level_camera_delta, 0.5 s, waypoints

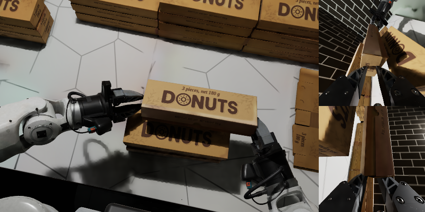R 244 854 192, -29 9 95, -1 -100 9, 21. L -50 858 248, 92 30 25, -10 80 -60, 22. Camera 1073, 0 96 26, 100 0 0

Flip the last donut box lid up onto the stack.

R443521448545494495499 L448509444546506489499
